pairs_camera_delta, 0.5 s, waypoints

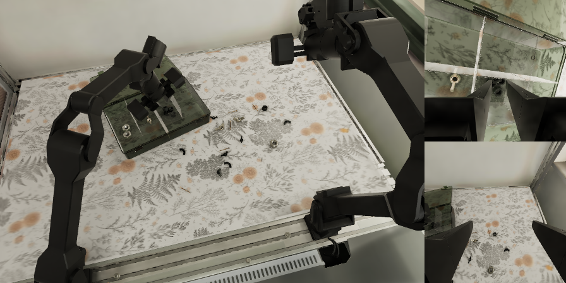R 208 -224 641, -15 -28 95, 98 -16 11, 86. L -159 -125 866, 10 25 96, 74 -67 9, 21. Camera 716, 0 -54 -84

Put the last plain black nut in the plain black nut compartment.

R: position x=+0 y=+0 z=+0 rotation rx=+0.1 ry=+0.0 rz=+0.1 | L: position x=+4 y=-6 z=-29 rotation rx=-0.2 ry=+0.1 rz=+0.0 grip=+4
